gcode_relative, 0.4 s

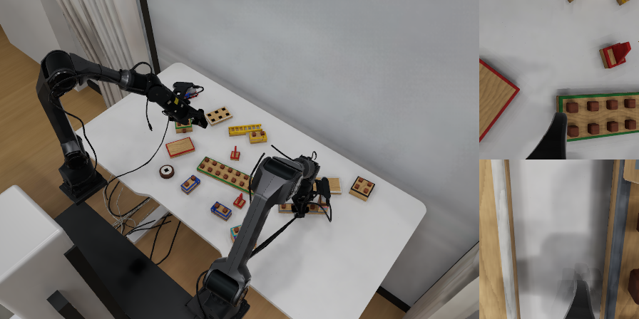R 412 -243 14, 0 0 -100, -77 -64 0, 53. L 350 157 192, 45 -22 -86, 20 -92 34, 77. Camera -242 -561 1182, 46 40 -79, 66 -75 0

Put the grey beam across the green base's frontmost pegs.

T1 G91 G1 X-0.8 Y-0.6 Z-0.2 A-0.2 B0.2 C-0.1 S11.0
T2 G91 G1 X0.0 Y0.0 Z0.0 A0.0 B0.0 C0.0 S77.2
